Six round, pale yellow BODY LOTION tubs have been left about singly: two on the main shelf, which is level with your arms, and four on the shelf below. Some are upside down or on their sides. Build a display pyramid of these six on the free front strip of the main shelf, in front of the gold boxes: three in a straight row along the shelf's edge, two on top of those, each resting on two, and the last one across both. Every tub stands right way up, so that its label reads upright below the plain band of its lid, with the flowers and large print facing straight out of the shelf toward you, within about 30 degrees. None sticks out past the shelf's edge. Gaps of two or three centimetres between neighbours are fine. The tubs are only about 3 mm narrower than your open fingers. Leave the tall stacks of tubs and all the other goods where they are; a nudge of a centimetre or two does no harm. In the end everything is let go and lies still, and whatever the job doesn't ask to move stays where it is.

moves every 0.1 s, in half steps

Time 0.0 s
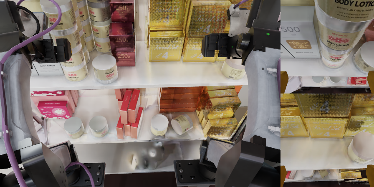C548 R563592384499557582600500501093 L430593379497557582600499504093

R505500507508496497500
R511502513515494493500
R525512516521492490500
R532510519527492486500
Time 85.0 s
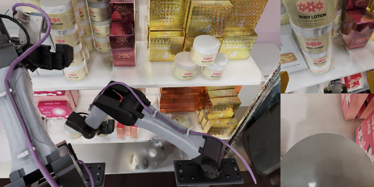C548 R452709392507570571600498492090 L437587374519542589598500479092

R496354459509508517490
R509354449506508519490
R542354431503510514490
R549350428503512514490
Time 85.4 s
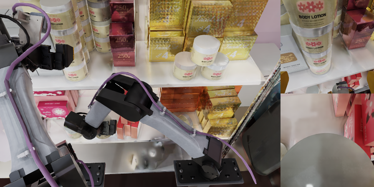C548 R457696382507573568599500490090 L437587374519542589598500479092

R558354433503514514490
R568360440501514512490
R581362449501516508490
R588364456502516504490
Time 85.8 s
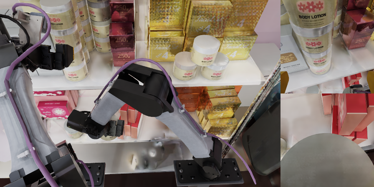C548 R467681373508576565599503485090 L437587374519542589598500479092

R587358468504518502490
R587354474506516501490
R580348483508516503490
R579346489508518503490
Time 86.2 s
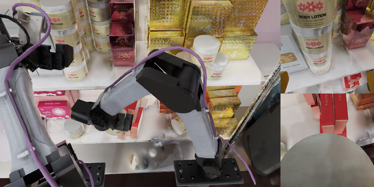C548 R476663369510577564597506478090 L437587374519542589598500479092

R583346497510518501490
R586348502510518499490
R593346510510520497490
R573378512512516497490
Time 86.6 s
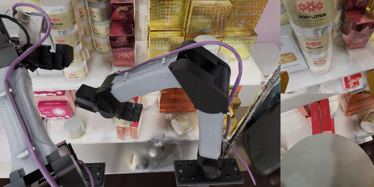C548 R485646368514577562596506472090 L437587374519542589598500479092

R575374515514516497490
R583372519515518493490
R598354529517522491490
R580372525518518496490
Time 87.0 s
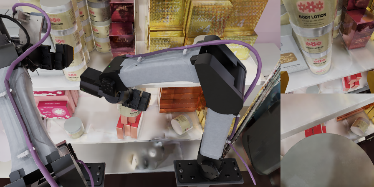C548 R493634371520577561593505464090 L437587374519542589598500479092

R585376536519520490490
R594382544520522484490
R595386565520526484490
R594394573522526482490
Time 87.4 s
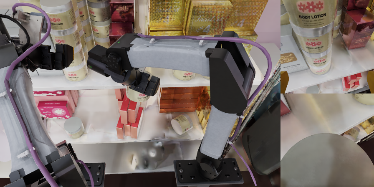C548 R501623379528575560588505453090 L437587374519542589598500479092

R583408566520522480490
R572426569518520478490
R566440574518520478490
R562446574518520479490
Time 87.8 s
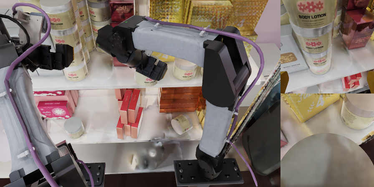C548 R508617391538572558581504442090 L437587374519542589598500479092

R559452578520520482490
R555458579520518484490
R547462562519514486490
R533480555519510490490
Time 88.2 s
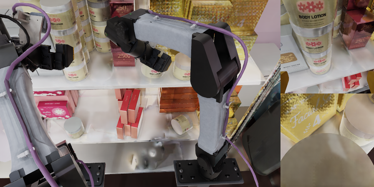C548 R514619401546571554575501434090 L437587374519542589598500479092

R522488546519506492490
R517486538519502494490
R518492528517502491490
R521496518513502491490
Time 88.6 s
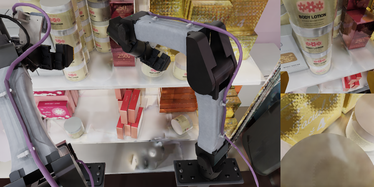C548 R514622406546570555575504433090 L437587374519542589598500479092

R523504510509502489490
R523498508509502489490
R524496502509502489490
R520492500507502491490
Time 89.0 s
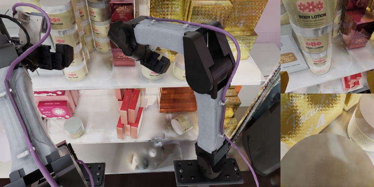C548 R515626407546570554574502433090 L437587374519542589598500479092

R520492498507502491490
R520494496505502490490
R521496494505502490490
R521500494503502490490
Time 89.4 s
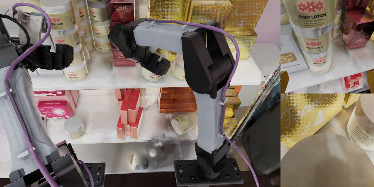C548 R515627406547570553574501433090 L437587374519542589598500479092

R518494496505502492490
R518492496505502492490
R518492496505502492490
R518492496505502492490
R518494496505502492490
R518492496505502492490
R516492495503502492490
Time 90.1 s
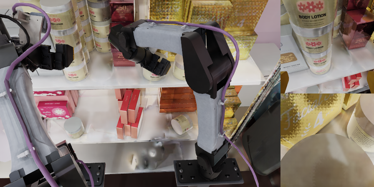C548 R516628407548569554574501433090 L437587374519542589598500479092

R512492495
R510492495
R508492495
R507492495
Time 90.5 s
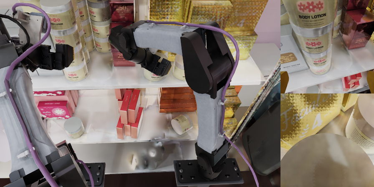C548 R516628407549568555574500433090 L437587374519542589598500479092

R507492495
R507492495
R504492496
R502492496
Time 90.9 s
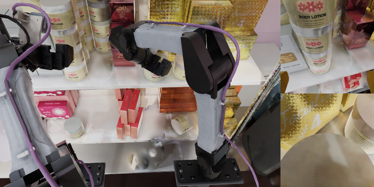C548 R517628406550567554574500433090 L437587374519542589598500479092

R502492496
R502492498
R500492500
R498492502
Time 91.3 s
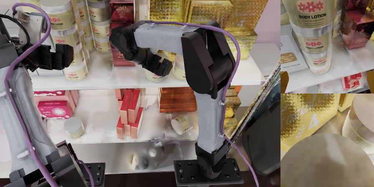C548 R517628406551568554574498433090 L437587374519542589598500479092

R498492502
R496492504
R496492504
R495494506
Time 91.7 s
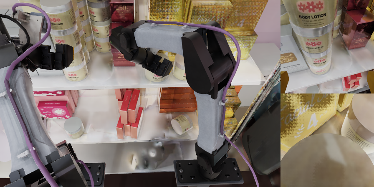C548 R518628405551568553574498433090 L437587374519542589598500479092

R495494506
R495494506
R495494506
R495496506
R495496506
R495496506504500502514
R495496506
R495496506
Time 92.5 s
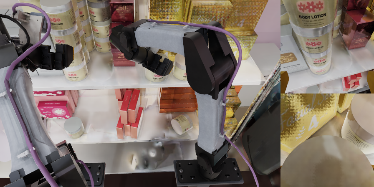C548 R517626405550568554574500433092 L437587374519542589598500479092

R496502504
R498512502
R498516500
R492508499492492497500
R484498501490484499500
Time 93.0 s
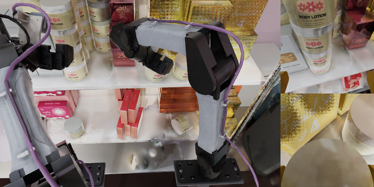C548 R517625406549567555574500433092 L437587374519542589598500479092

R482484498490478497500
R478470496490474499500
R479462482492472499500
R480456472492470499500
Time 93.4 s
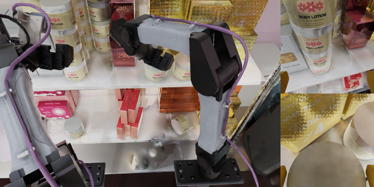C548 R517622406547567557579497438092 L437587374519542589598500479092

R478464452492470495500 L502506502502498500500
R478476436491468493500 L504512504502496502500
R486492431489472489500 L521536508500498504500
R500502432487478485500 L535558511496500504500
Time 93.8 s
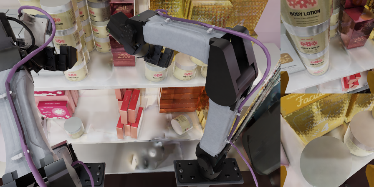C548 R513612399537565566587501450092 L440591375522543587597500475092

R504510450487486485500 L527546508
R510512459487488483500 L523542508498496504500
R513512461487490483500 L527544510498496504500
R514510457487490483500 L539556508496500504500
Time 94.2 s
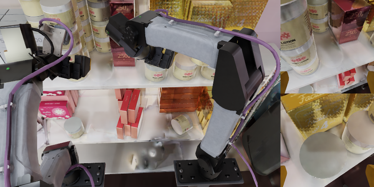C548 R513610396536564567588500453092 L448599376527547584595501469092

R514504457489488483500 L544560506494502501500
R514504459489488483500 L539560509496500502500
R516504459489488483500 L537560509496500502500
R515504461489490483500 L539560509496500504500
